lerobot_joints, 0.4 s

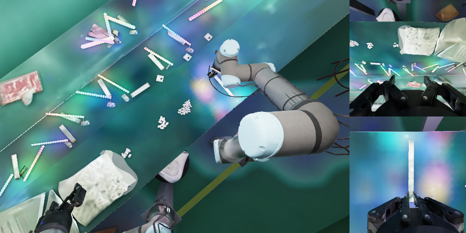R joints 55 -80 127 -137 -90 -35, 433 -450 42, -1 0 -100, 0 100 0, 15. L joints 71 -126 111 -103 -81 -15, 377 365 436, 49 1 -87, 1 100 1, 88. Camera 295 -32 1059, 9 -7 -99, -63 -77 0
{"right_j1.pos": 54.7, "right_j2.pos": -80.1, "right_j3.pos": 127.3, "right_j4.pos": -137.1, "right_j5.pos": -90.2, "right_j6.pos": -34.9, "right_grip.pos": 17, "left_j1.pos": 71.4, "left_j2.pos": -126.1, "left_j3.pos": 111.4, "left_j4.pos": -102.9, "left_j5.pos": -80.8, "left_j6.pos": -15.0, "left_grip.pos": 100}

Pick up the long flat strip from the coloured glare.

{"right_j1.pos": 54.7, "right_j2.pos": -79.8, "right_j3.pos": 127.4, "right_j4.pos": -137.5, "right_j5.pos": -90.2, "right_j6.pos": -34.9, "right_grip.pos": 0, "left_j1.pos": 71.4, "left_j2.pos": -126.1, "left_j3.pos": 111.4, "left_j4.pos": -102.9, "left_j5.pos": -80.8, "left_j6.pos": -15.0, "left_grip.pos": 100}
